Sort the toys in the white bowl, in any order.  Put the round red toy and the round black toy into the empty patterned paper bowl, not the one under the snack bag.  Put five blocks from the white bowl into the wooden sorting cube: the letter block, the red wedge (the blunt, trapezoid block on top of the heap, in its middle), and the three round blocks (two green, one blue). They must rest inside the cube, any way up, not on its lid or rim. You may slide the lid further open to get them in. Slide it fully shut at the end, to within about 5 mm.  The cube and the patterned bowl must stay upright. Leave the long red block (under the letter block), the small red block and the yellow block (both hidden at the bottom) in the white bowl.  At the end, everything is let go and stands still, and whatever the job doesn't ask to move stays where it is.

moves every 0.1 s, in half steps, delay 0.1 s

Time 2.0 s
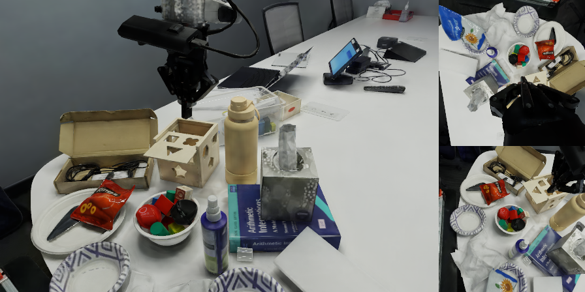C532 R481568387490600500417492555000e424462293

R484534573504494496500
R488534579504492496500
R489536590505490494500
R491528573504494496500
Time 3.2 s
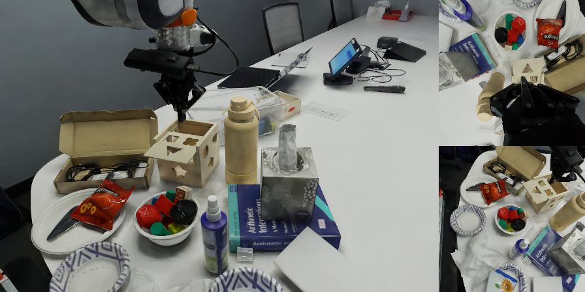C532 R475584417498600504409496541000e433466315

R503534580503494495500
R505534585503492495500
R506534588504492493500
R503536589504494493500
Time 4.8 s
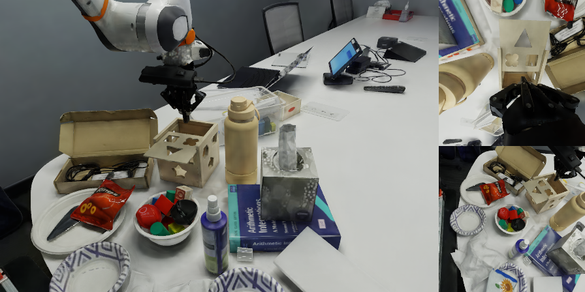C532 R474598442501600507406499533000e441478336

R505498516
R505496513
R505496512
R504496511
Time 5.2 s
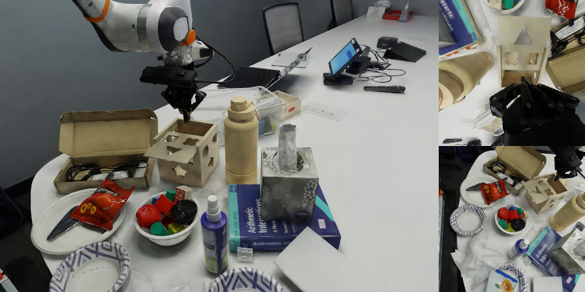C532 R474598443502600507406499533000e441478337

R501498507
hold
hold
hold
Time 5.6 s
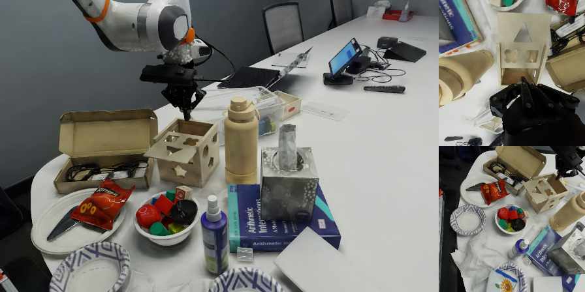C532 R474598444502600508406500534000e441479338

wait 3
R506514501
R510530503
R512548504
R511560505
R505566503503502499500
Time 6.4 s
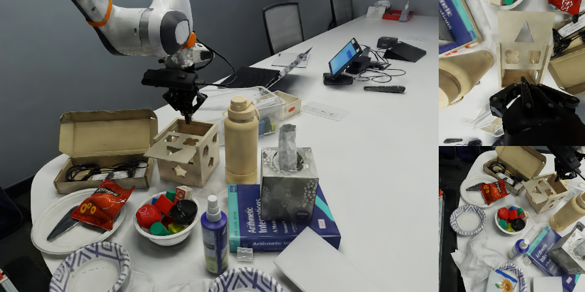C532 R475603444502600507406500534000e442481340

R503566499
R495548479
R487528463
R486510460
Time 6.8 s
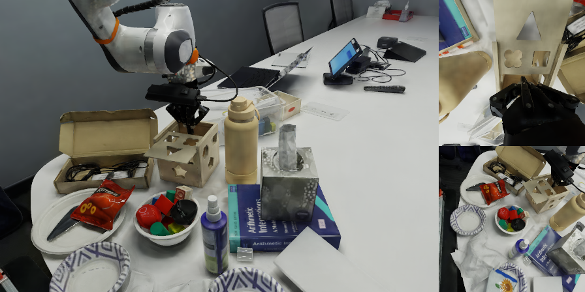C532 R475612444502600507406499534000e443483342

R485498454
R485488453
R484484452
R485484453
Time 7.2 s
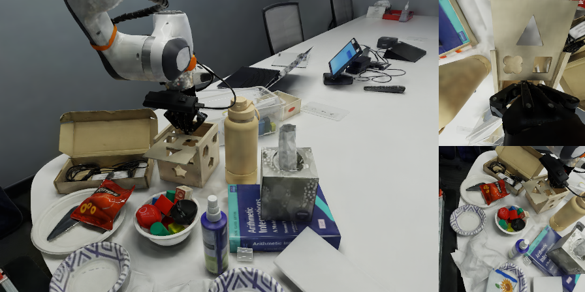C532 R474613440502600508406499534000e443482342

R487486458
R489486459
R488488461
R489488459
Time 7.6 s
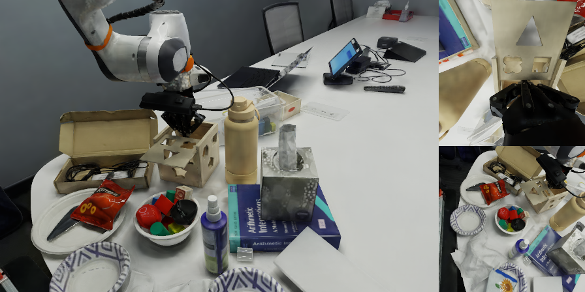C532 R473613438502600508406500534000e442481340

R489488459
R491488464
R493488470
R494488475
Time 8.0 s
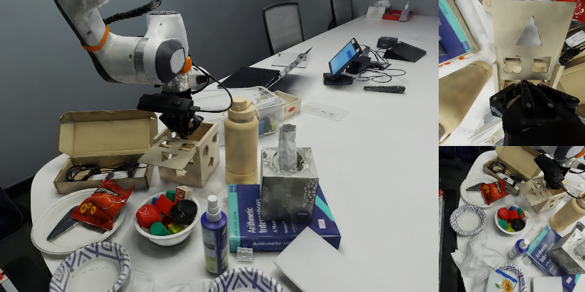C532 R472613435502600507406500534000e442479338

R495490478
R496490480
R495492487
R497496492
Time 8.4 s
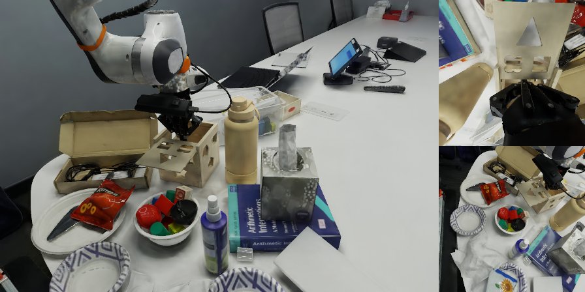C532 R471611433503600508406500534000e441478336

hold
hold
R500504504
R500504504
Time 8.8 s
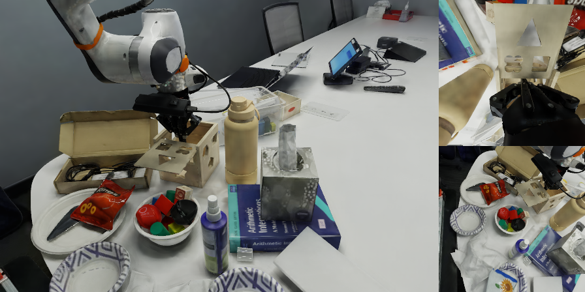C532 R471611432503600508406500535000e440477335

R500504504
R500504504
R500504504
R500504504
R500504504
R500504504
R500504504
R502504505
R502502505
R502500505
R502498505
R502498505
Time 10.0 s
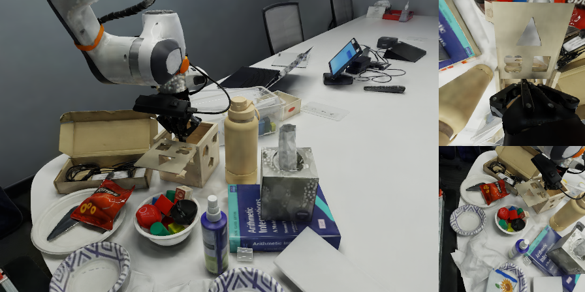C532 R471611432503600508406500535000e441477336

hold
hold
hold
hold
